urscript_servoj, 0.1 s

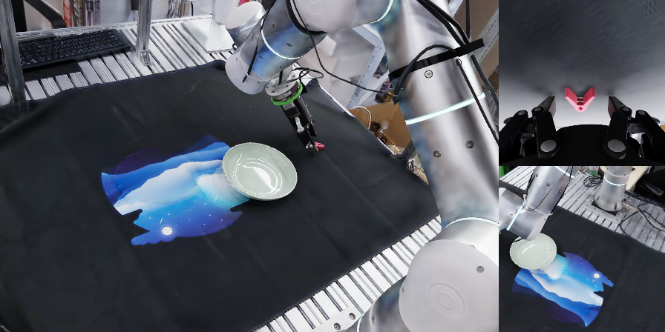R joints 4 -55 -17 90 -25 29 -44, 543 -375 13, -41 -52 -75, 79 -62 0, 60. Camera -19 481 792, 49 -54 -69, -55 -80 24
servoj([0.0730, -0.9552, -0.3037, 1.5772, -0.4288, 0.5040, -0.7640])
rq_move(90)

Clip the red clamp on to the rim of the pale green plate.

servoj([0.0720, -0.9610, -0.3019, 1.5759, -0.4272, 0.5088, -0.7621])
